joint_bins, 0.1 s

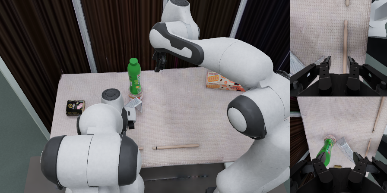R joints 14 3 9 -108 12 116 62, 537 23 353, 1 22 -98, -100 -2 -2, 68. L joints 0 -20 -8 -171 -6 151 44, 312 216 117, -1 -1 -100, -100 1 1, 40. Camera -263 142 1229, 58 -5 -81, -9 -100 0

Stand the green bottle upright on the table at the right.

130 134 129 136 128 127 130 204 128 128 128 128 128 128 128 120
